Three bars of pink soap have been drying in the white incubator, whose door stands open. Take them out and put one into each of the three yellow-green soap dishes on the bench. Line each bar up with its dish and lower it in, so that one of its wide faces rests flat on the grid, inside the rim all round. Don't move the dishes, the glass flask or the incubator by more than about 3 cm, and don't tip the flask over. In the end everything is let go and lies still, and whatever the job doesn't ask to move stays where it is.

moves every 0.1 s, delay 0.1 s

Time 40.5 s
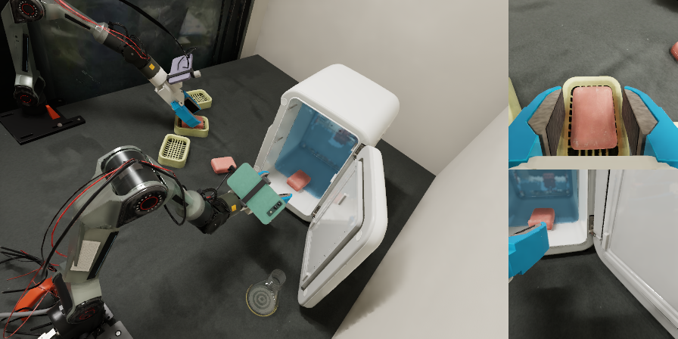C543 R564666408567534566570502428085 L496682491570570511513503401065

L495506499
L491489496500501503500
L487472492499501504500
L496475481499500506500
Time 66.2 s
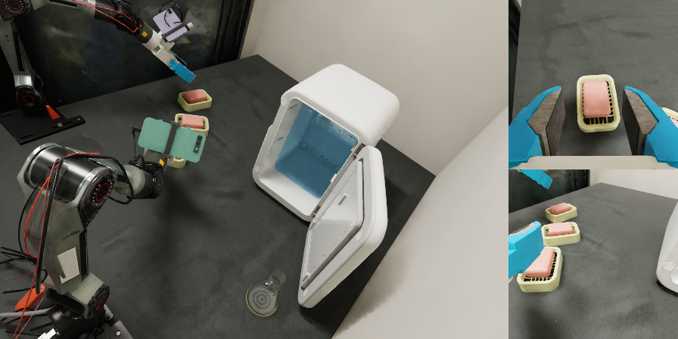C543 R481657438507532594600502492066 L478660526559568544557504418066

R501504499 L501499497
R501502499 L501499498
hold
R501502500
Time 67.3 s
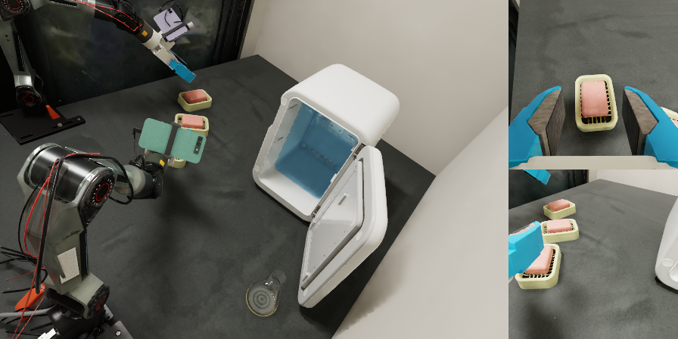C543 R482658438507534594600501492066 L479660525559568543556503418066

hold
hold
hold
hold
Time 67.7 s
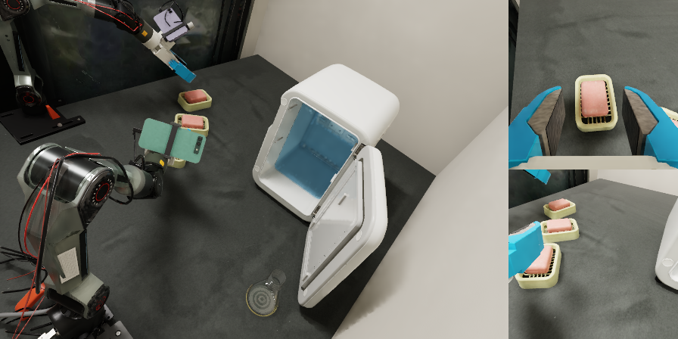C543 R482658438507534594600501492066 L479660525559568543556503418066

hold
hold
hold
hold
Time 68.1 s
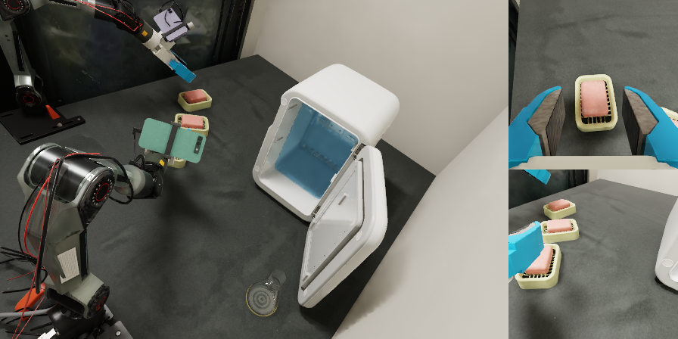C543 R482658438507534594600501492066 L479660525559568543556503418066

done
